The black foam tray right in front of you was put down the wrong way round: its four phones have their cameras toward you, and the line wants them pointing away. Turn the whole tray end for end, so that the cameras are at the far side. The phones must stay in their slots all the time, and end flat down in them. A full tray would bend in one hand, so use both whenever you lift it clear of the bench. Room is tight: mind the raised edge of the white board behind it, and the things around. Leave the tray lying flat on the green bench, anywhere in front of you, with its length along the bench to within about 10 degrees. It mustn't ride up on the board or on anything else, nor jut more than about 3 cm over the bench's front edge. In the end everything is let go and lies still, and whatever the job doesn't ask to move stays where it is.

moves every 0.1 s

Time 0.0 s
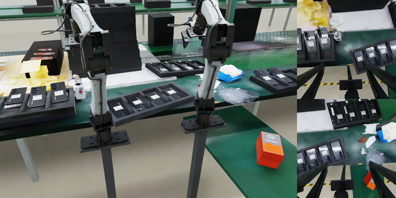C530 R556584534490589544597499525098 L423583497489589544597500525098

R496505496499503500500 L508505505499503501500
R492510492498506501500 L516510509498507501500
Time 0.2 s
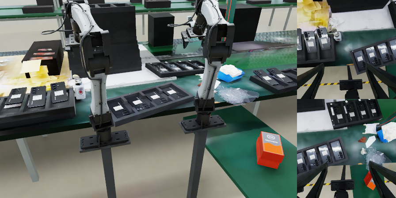C530 R555585534490589544597499524098 L425583498490589544597500523098

R486517486497510501500 L525517515496511502500
R483518482498513502500 L529520518495513503500
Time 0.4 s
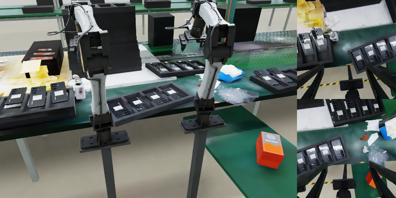C530 R552588532491591541598500522098 L430586500492590542599501515098

R483517481499516502500 L531521521495513503500
R491510488500515502500 L520516516496508503500
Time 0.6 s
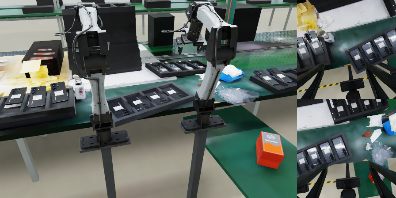C530 R549591528493591540598500517098 L436589503495591540600503506098

R492511489500516502490 L519517516496508503490
R491515488499518501490 L521519517496510503490
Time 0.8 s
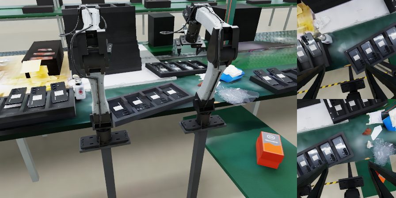C530 R547593527495592540599501511092 L438591506495592539600504501091

R486521483498518501495 L527523520495513503495
R487521482498520502492 L531527522494515503492
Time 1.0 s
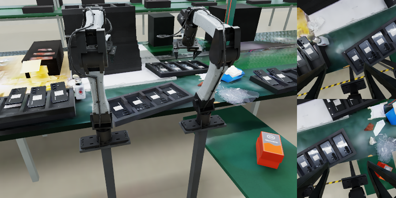C530 R544597524497593538600501505088 L444595509498593536600505493087

R489521484499522502492 L530527522494516504492
R490519485499522502495 L529525520495516504500
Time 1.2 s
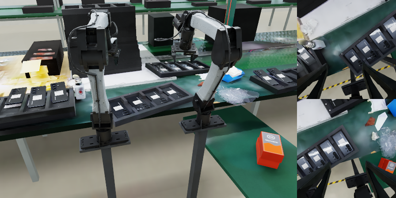C530 R541601521499593536600502497082 L449599512500594533599506485081

R489520485499522502492 L528525519495516505492
R489521485499523502492 L528526519494517505492
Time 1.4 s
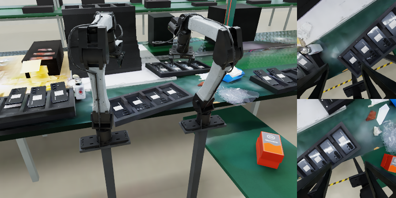C530 R538605518501594534599502489077 L454603515501595531597507476076

R491520485499522501500 L527525518494516505500
R491521485498522501492 L527526518494517504493
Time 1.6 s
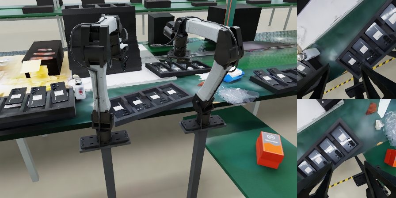C530 R536608515503594533598503481073 L459608518501597526594508467072

R491523485498523501492 L527523519495518504493
R492523487497521500500 L525518519496517504500
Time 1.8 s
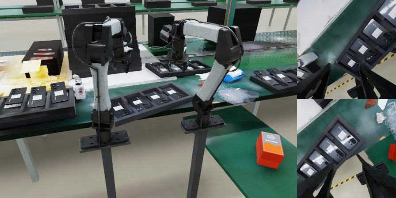C530 R533612513505595531596504473067 L463613520502597522591508459067

R492525486497522500495 L526519520496518504495
R491526486497523500495 L527521520495520504495
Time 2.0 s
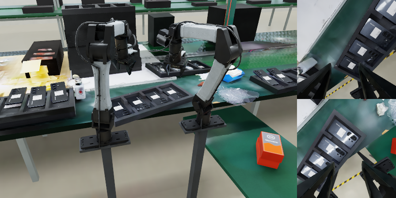C530 R531616511507596528593504464064 L467616523502598520587508451064

R493523487498520500500 L524519516495518504500
R493524487498521499500 L525521516495519504500
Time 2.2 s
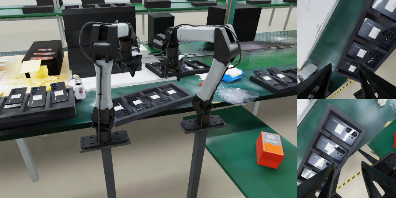C530 R529620509508596525590504456063 L471620526502599517581508442063

R493525486497522500500 L525523515494520504500
R494523487497519499500 L521518513495518503500
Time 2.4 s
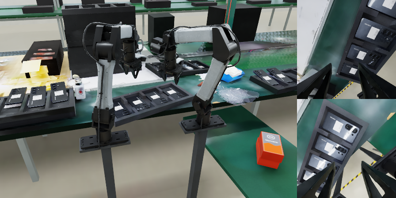C530 R527623507510597523586504448063 L475624529502599514575508435063

R494525486497520499500 L522522512494519504500
R492526484496521500500 L523524511492521504500
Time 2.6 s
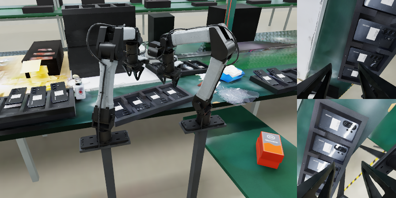C530 R525627505512597522581503441063 L479627532501599512569508428063

R494523485496518500500 L520520509493518504500
R495522486496517500500 L518522506492517504500
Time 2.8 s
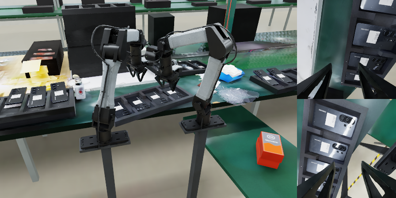C530 R523631504512597519576503435063 L483631535501599510562508422063

R496520487496516500500 L514520502492516504500
R497520487495515500500 L513517503492516504500
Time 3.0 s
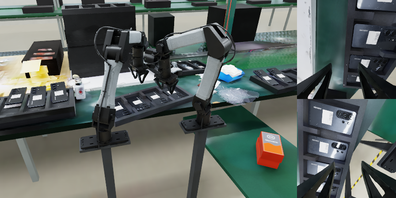C530 R521634502512598517571503429063 L485634537500600508556507418063

R499518488496513499500 L511516501493514503500
R500515489496511499500 L509515497493512503500
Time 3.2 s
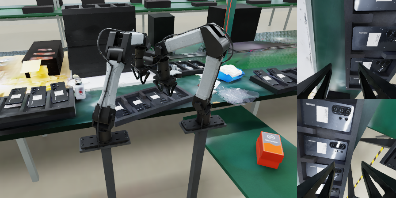C530 R520636502512598515566503425063 L487636538499600506551506414063

R501512489496510498500 L506512495493510503500
R503511490496508497500 L506510496494509503500
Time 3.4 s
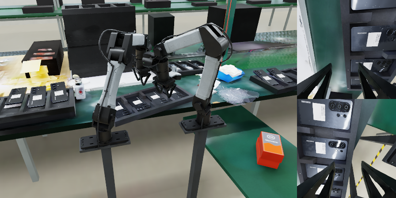C530 R519638501512598513563503422063 L488638539499600505547505412063

R504511490496507497500 L505510497494508503500
R505510489497506497500 L505510496494507503500
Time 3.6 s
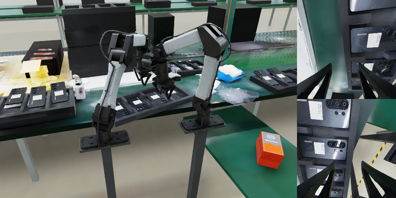C530 R519639501511599512561503420063 L489639539498600504544505410063

R505510489497506497500 L504510495493507503500
R505510490496506496500 L504510495493507503500
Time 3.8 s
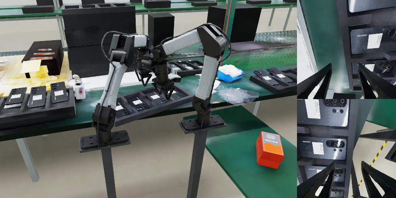C530 R518640500511599512559503419063 L490640540498600503542504409063

R506508491496504496500 L503508493494505503500
R507506492497503496500 L501507492494504502500
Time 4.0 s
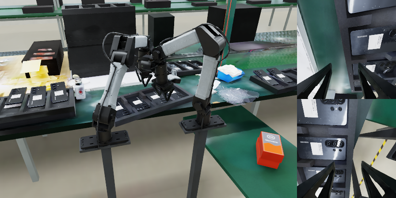C530 R518641500511599511557502418063 L490641540497600503540504408063

R508503492497502496500 L500505491495503502500
R509502492498501496500 L499504492495502502500
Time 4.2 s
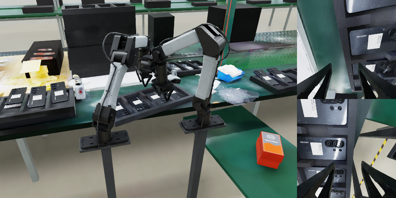C530 R518641500511599511556503417063 L490641540497600502539503408063

R509502492497501495500 L499504492495502502500
R509502492498500495500 L499504492495501502500
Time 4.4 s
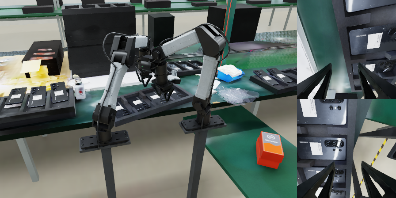C530 R518641499511599510556502417063 L490641540496600501539503408063

R509501493498500495500 L500504493496501501500
R509501494498500496500 L500503495
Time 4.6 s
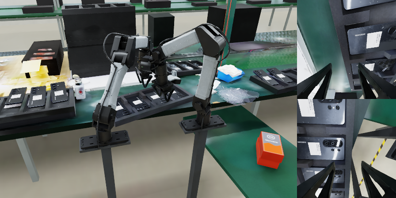C530 R518642498513599510556501417063 L490642539496600499538501408063

R507501497498500497500 L500501497
R505500499
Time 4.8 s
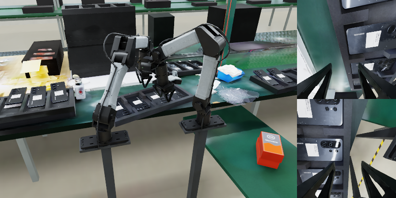C530 R519642498514599509556499417063 L490642538495600499538500407063

R502500500
hold
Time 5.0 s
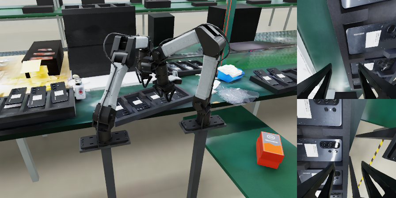C530 R520642497515599508556498417063 L490642538495600498538500407063

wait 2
R498505501 L503504501
R495509501500501500500 L506509501
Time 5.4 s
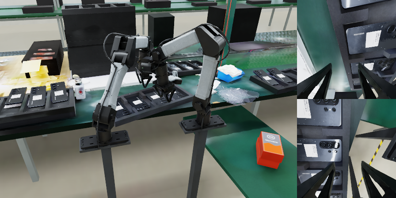C530 R520642497516598508556498417063 L490642538495600498538500407063

R493516501500502500500 L508516502
R491518502501503502500 L510519504
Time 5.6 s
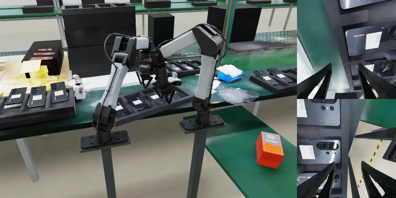C530 R520645497518598506555495417063 L491644538495600498537500407063

R490518503501504503500 L509520504
R490511503502503504500 L505515503
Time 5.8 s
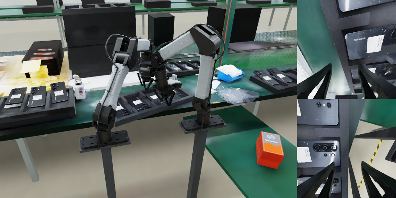C530 R520648497518598506554495416063 L493647539495600498536500407063

R490510503502502504500 L503513503
R491509502502501504500 L502512503
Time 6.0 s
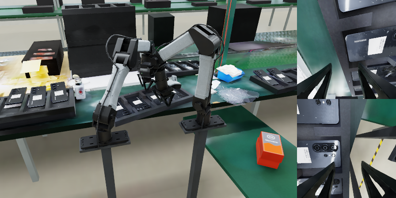C530 R520649498518598506554496416063 L493648539495600498536500407063

R492510502501501504500 L502513503
R492510501501501503500 L502514502
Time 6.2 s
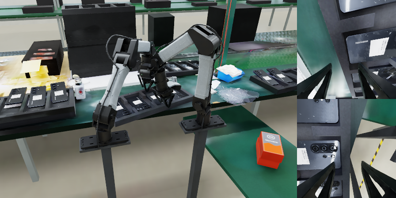C530 R520650498517598506553496416063 L493649540495600499536500407063

R492509501501501503500 L502513502
R493508501501501503500 L502512502
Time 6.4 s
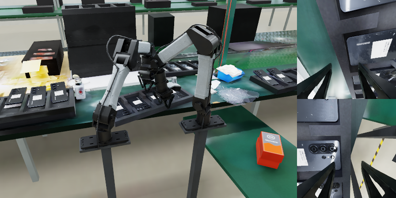C530 R520652498518598506553496415063 L493651540495600498536500407063

R493508501501500503500 L501511501
R493505501501500503500 L501509500
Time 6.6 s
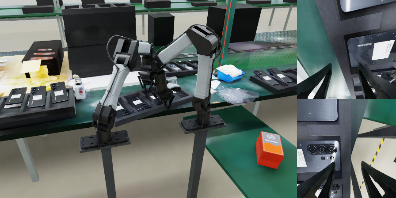C530 R520653498517598506553496415063 L493652540495600499536500407063

R493504501501500503500 L501507500
R493502501501500503500 L501505500
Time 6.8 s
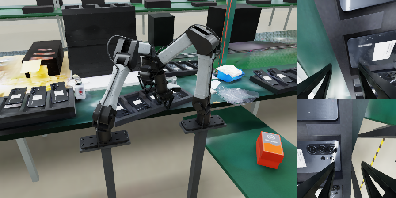C530 R519653498517598507553496415063 L493652540495600499536500407063

R494501501 L501505500
R494501500 L501504500
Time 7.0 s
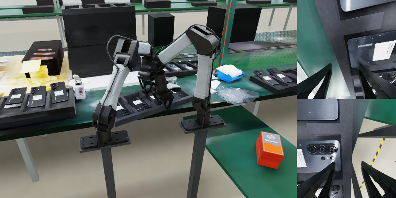C530 R519653498517598507553497415063 L493652540495600499536500407063

R494501500 L501504500
R495501500 L501504499
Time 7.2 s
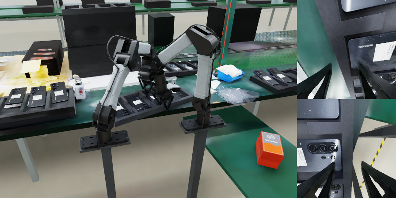C530 R518653498516598507553497415063 L493653540495600499537501407063

R497501500 L501503499
L501502499
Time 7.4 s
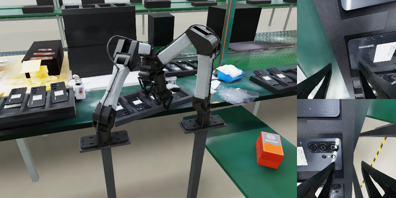C530 R518653498515599507553498415063 L493653540495600498538500407063

hold
hold
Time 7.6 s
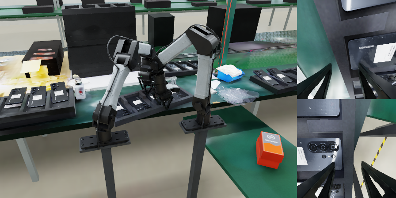C530 R518653498515599507553498415063 L494653540496600499538500407063

hold
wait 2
R500500500500500500460 L500500500500500501460
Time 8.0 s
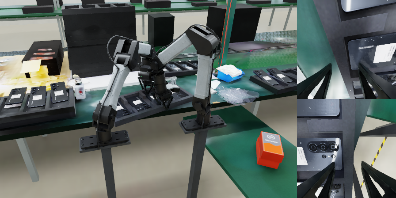C530 R518653498515599507553498415053 L494653540496600499538500407053

R500500500500500500460 L499500500500500501460
R500500500500500500460 L499500500500500501460
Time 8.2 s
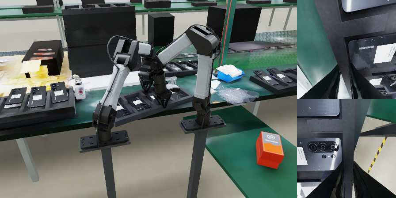C530 R518653498515599507553498415022 L494653541495600499539501408023

R500500500500500500477 L499500499499500501477
R500500501500500500481 L499500499499502501478
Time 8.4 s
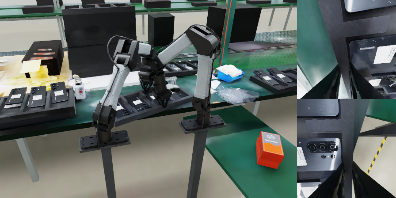C530 R518653498515599507553498415020 L494653541495600499541501409022

R500500501500500500481 L500500499499503500479
R500500501500500500481 L500500499499503500479
L499500499499503500490
hold
R500495501 L500495499
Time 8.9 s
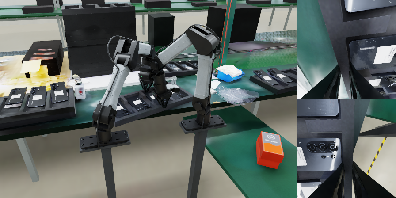C530 R518653498515599507553498415020 L494653541495600499541501409022

R500490501 L500490499
R501477502500498500490 L498477499500501500490
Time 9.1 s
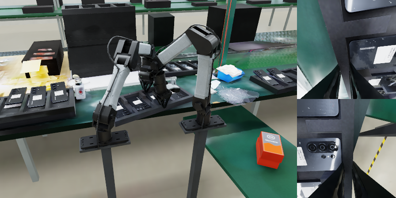C530 R518653498515599507552498415020 L494653541495600498541500409022

R501464502500497500490 L497464499
R505449507500491500490 L491448497501494500490
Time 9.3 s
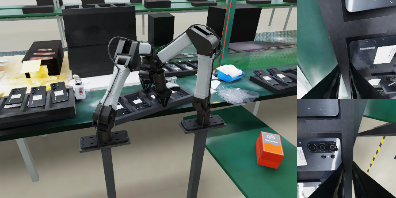C530 R518650497516599505552496414020 L494651541496600497541499409022

R507439512501484501490 L484435496501488501490
R509443515502478502490 L480439494502483501490
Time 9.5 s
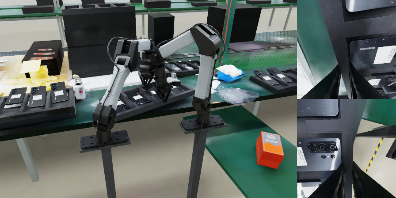C530 R519643499516599506555496417020 L493644541496600497545499411022

R509451516502475501490 L480447491501481501490
R506467511501480501490 L484464490501486501490
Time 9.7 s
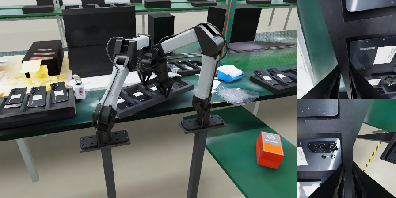C530 R520638500515599506561495421020 L491641540497600495552497415022

R502475508502485501490 L488468493503491502490
R500480506503489502490 L490471495504495502490
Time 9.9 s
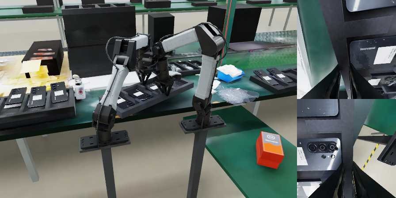C530 R521638501516599505564494424020 L491640540497600493555496417022

R500481506504491502490 L491471496504496502490
R499481506504492502490 L491471497505497502490
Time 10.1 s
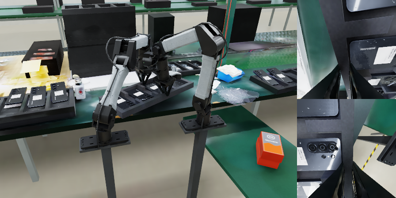C530 R521637501516599505565494424020 L490640539497600493556496417022

R499482506504492503490 L491471497505497502490
R498483507504493503490 L492472499505499501490
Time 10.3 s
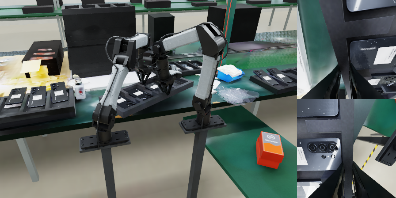C530 R521635501515599506567494426020 L490638538497600493558496419022

R498488507504494502490 L493477500505500501490
R497494506503496502490 L497485502504502500490
